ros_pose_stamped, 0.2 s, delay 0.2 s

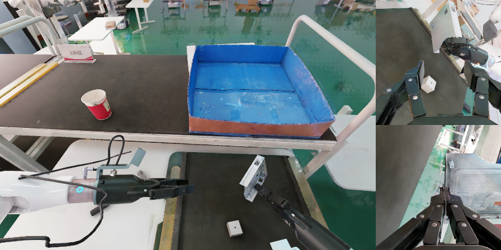R 468 -246 137, 83 49 -25, 7 36 93, 2. L 442 -8 230, 14 -95 -27, -61 -29 73, 57. Camera 242 -20 696, 69 2 -72, -1 -100 -3
right_pose: {position: {x: 0.4679, y: -0.2461, z: 0.1365}, orientation: {x: 0.296, y: 0.735, z: 0.485, w: 0.371}}
right_gripper: {position: 0.0019}
left_pose: {position: {x: 0.4420, y: -0.0081, z: 0.2297}, orientation: {x: 0.765, y: -0.221, z: 0.248, w: 0.551}}
left_gripper: {position: 0.0572}

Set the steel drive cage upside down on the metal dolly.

right_pose: {position: {x: 0.4504, y: -0.2542, z: 0.1456}, orientation: {x: 0.370, y: 0.617, z: 0.549, w: 0.425}}
right_gripper: {position: 0.0000}
left_pose: {position: {x: 0.4220, y: -0.0683, z: 0.2427}, orientation: {x: 0.742, y: -0.103, z: 0.191, w: 0.634}}
left_gripper: {position: 0.0497}
